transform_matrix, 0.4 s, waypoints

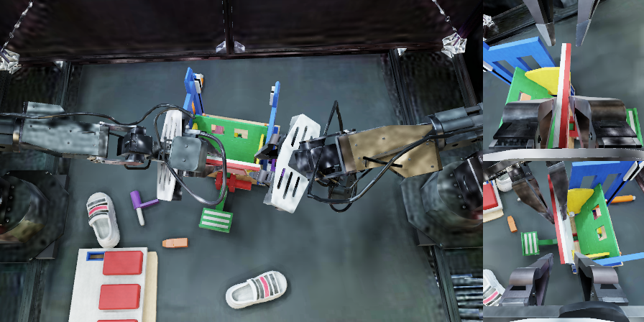R 19 -50 222, 26 49 -83, 93 -37 7, 27. L 41 28 195, 10 -76 -65, -94 14 -31, 11. Camera -231 -17 837, 39 0 -92, -3 -100 -1
right matrix: 0.272 0.927 0.260 0.019 0.789 -0.369 0.492 -0.050 0.551 0.071 -0.831 0.222; gripper: 0.027
left matrix: -0.328 -0.940 0.099 0.041 -0.637 0.142 -0.758 0.028 0.698 -0.311 -0.645 0.195; gripper: 0.011

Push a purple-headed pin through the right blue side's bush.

right matrix: 0.059 0.940 0.336 0.020 0.875 -0.211 0.437 -0.038 0.481 0.269 -0.834 0.222; gripper: 0.028
left matrix: -0.327 -0.940 0.099 0.042 -0.637 0.141 -0.757 0.028 0.698 -0.311 -0.645 0.195; gripper: 0.000
